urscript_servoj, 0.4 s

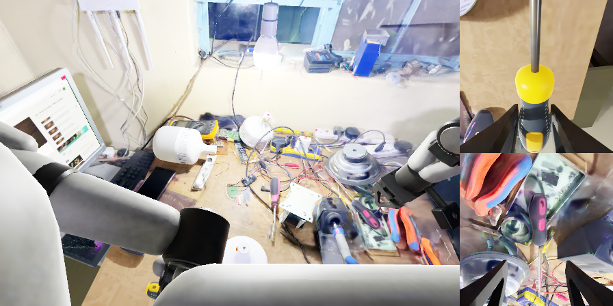R joints -87 61 -111 -94 -94 -37 -2, 378 -326 136, 16 -4 -99, -44 89 -11, 54. L joints -66 50 -112 -144 24 84 -11, 171 159 124, -6 26 -96, -98 16 10, 29. Torso joints 652. Base. Camera 64 61 617, 70 1 -72, 1 -100 0
servoj([-1.5249, 1.0588, -1.9437, -1.6464, -1.6407, -0.6500, -0.0341]) # right
rq_move(103) # right
servoj([-1.1477, 0.8681, -1.9596, -2.5117, 0.4242, 1.4707, -0.1912]) # left
rq_move(172) # left
set_torso([0.652])
set_base([0.000, 0.000, 0.0000])

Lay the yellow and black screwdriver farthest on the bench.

servoj([-1.0150, 0.7774, -1.9591, -2.3141, 0.4369, 1.3940, -0.0918]) # left
rq_move(255) # left
set_base([0.000, 0.000, -0.0003])
